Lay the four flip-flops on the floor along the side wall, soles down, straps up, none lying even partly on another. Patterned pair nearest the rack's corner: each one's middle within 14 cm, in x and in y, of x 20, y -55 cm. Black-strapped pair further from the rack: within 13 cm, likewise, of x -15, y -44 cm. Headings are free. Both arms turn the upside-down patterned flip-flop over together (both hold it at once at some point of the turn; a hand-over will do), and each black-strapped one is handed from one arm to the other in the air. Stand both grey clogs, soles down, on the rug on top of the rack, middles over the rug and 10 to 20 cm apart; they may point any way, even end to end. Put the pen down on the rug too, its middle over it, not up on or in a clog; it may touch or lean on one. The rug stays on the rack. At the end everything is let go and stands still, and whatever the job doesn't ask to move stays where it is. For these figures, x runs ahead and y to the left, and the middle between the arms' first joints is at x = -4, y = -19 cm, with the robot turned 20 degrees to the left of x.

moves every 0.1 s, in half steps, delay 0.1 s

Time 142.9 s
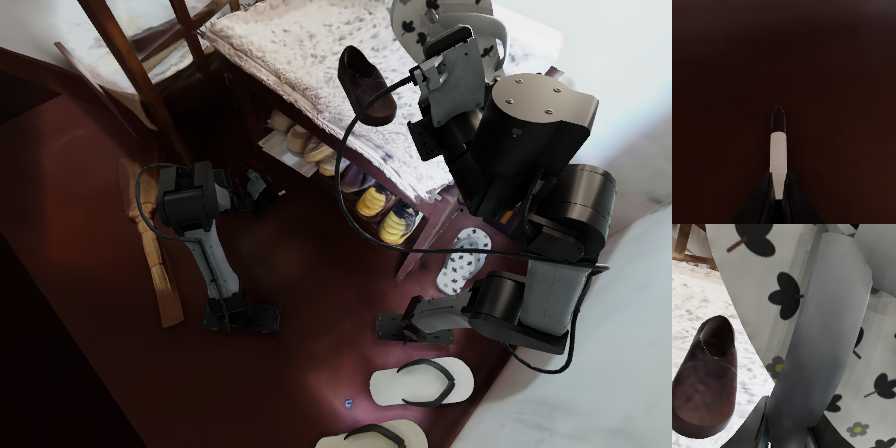C562 R532567339483508598586453519016 L454716392572548550557499418007

R531480486506502513490 L499520488492498503500
R525486489505502509490 L499520488492498503500
R511492495 L499520488492498503500
L499520488492498503500
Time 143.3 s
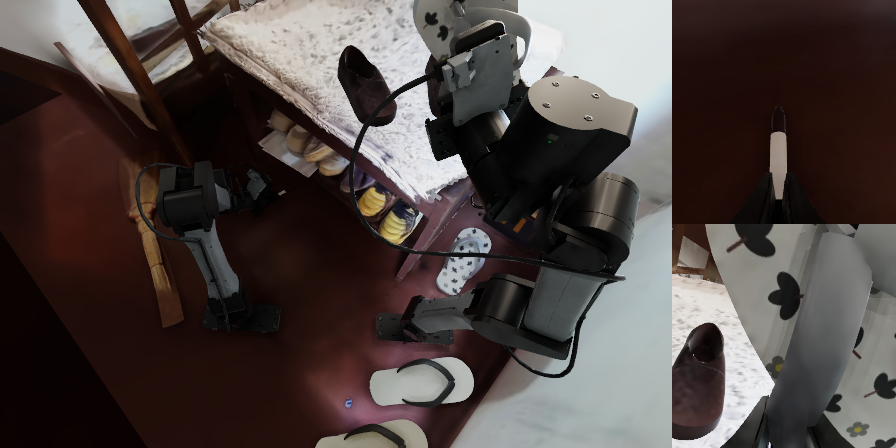C562 R536564337484505599589458516016 L454716392572548550557499418007

L499520488492498503500
R496502502 L499520488492498503500
R496502502 L499520488492498503500
R496504502 L499520488492498503500
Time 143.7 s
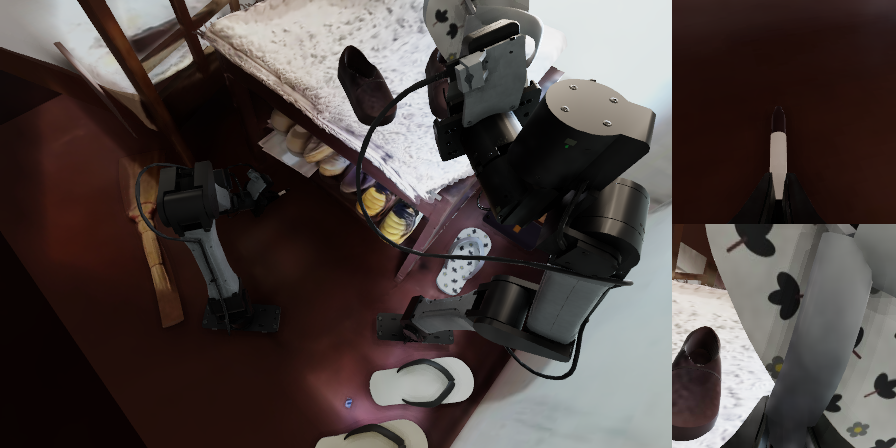C562 R538563336485503599590460515016 L454716392572548550557499418007

R496504502 L499522488492498503500
R496504502 L499520488492498503500
L499520488492498503500
L499520488492498503500
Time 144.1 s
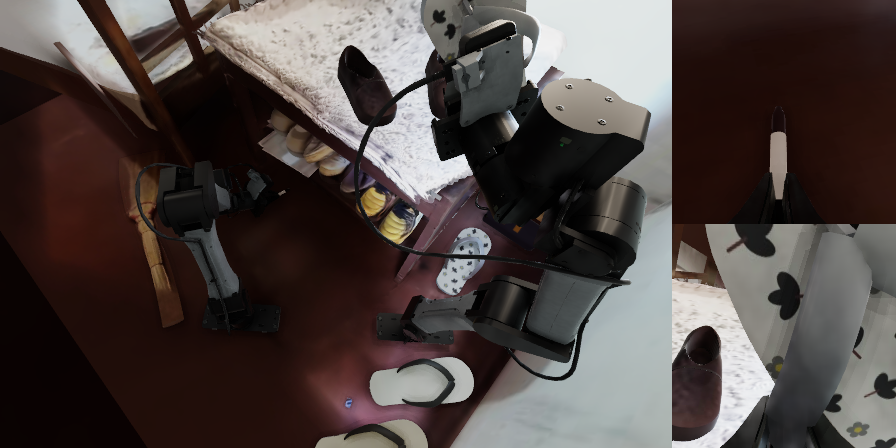C562 R537563337484504599590459516016 L454716392572548550557499418007

L499520488492498503500
L499520488492498503500
L499520488492498503500
R518506502498512496490 L499500488492498503500
R537512504495522495490 L499478488492498503500
R557518503493534495490 L483452492494496503500
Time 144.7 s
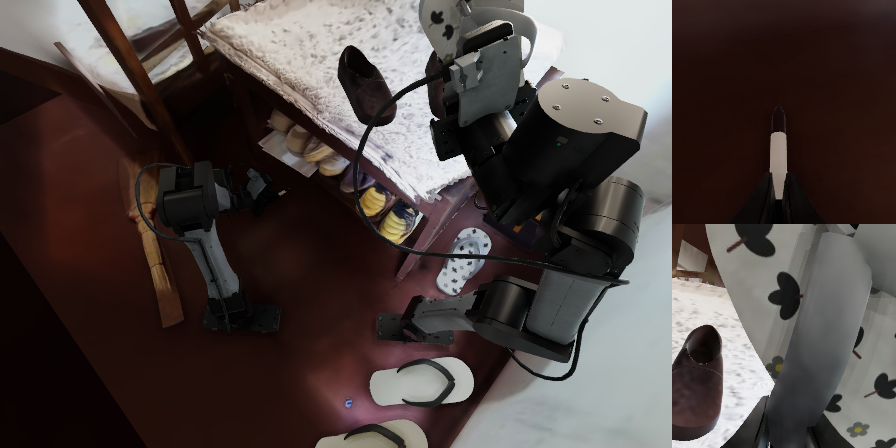C562 R538564337485505599590458515016 L454716391572549549557497418007

R571518504494542497490 L468428506502496500500
R569516502494540501490 L458414523512496501500
R568516500494540503490 L453388532524496501500
R564518499495538505490 L456362533532496502500
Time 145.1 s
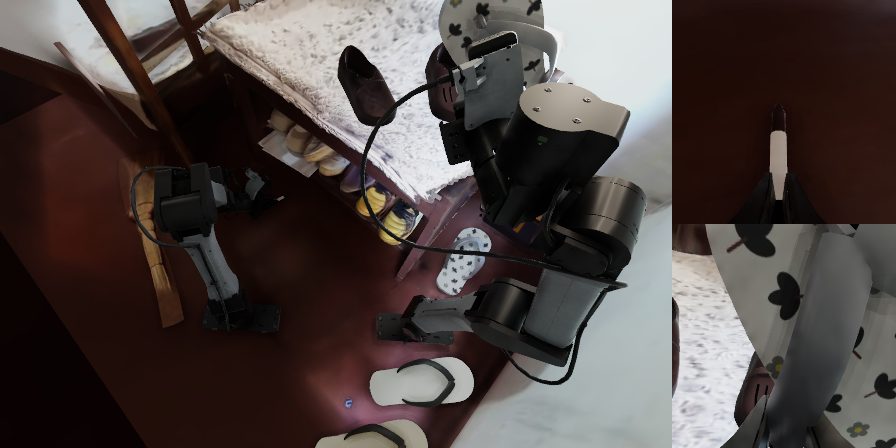C562 R546568338503510599589454502016 L453716386571556541560482422007

R548510496497528506490 L468366536538498500500
R548514496497528506490 L470358536542498499500
R536508496499522506490 L477382527534500496500
R542520495495524507490 L478368523534498496500
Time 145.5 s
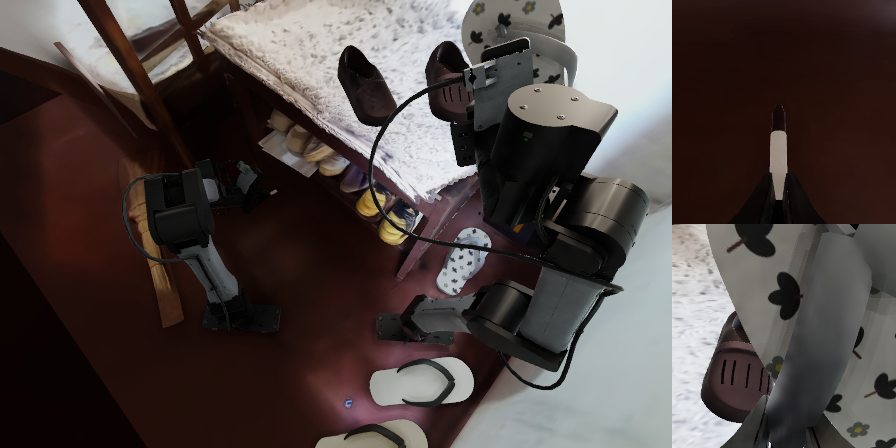C562 R553571337516514598589455491016 L449707386569557545563484424007

R550530496489528507490 L480350522536498496500
R556538495487530510490 L478334519536496496500
R532524498493518511490 L480356522536498496500
R512514501495508509490 L485384524534500496500
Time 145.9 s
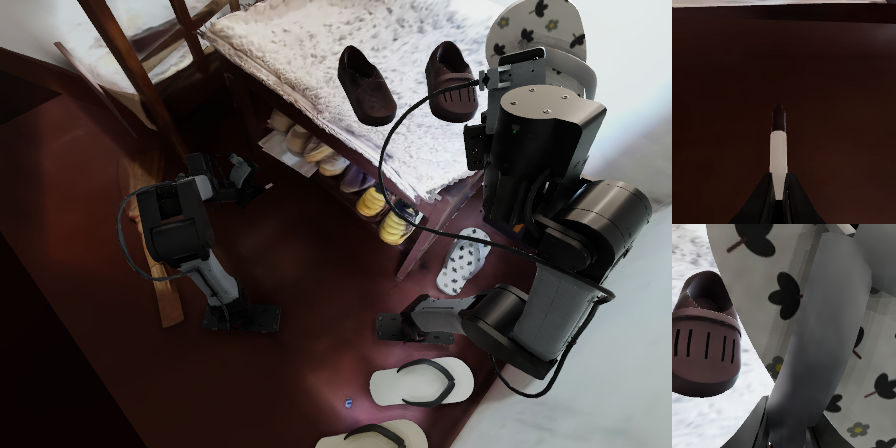C562 R561576337531520593587455480016 L446696386567556548565486425007

R520522498491510509490 L489382513532498494500
R536530496487518512490 L489358505531496492500
R545534493486520516490 L484332504536494494500
R528522495491510513490 L487354512536496496500
